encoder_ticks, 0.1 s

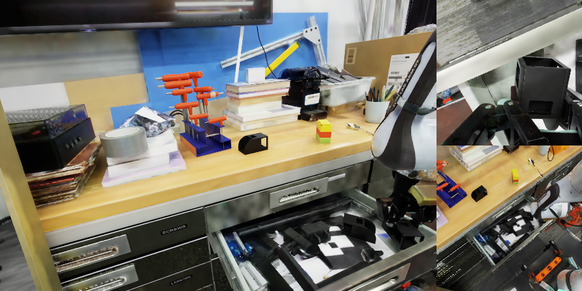R joints -16 19 -5 -149 12 169 -11, 389 -166 160, -2 1 -100, 38 92 0, 46. Camera 89 381 598, 91 -23 -35, -27 -96 -8
1870,2269,1988,352,2186,3969,1928,46

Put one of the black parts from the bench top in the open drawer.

1836,2321,2018,367,2201,4018,1901,5
